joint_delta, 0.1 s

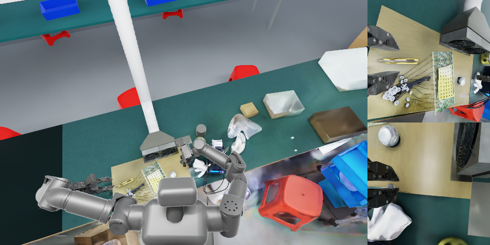R joints -60 -24 74 -81 -138 58 -77, 399 -41 57, 3 1 -100, 41 -91 0, 14. L joints 31 111 -53 -87 60 -57 -24, 230 454 114, 34 -62 -71, -88 -48 0, 43. Camera -86 -45 1424, 52 2 -85, 3 -100 -1

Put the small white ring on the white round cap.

R497522533469477442479495 L500500500500500500500501
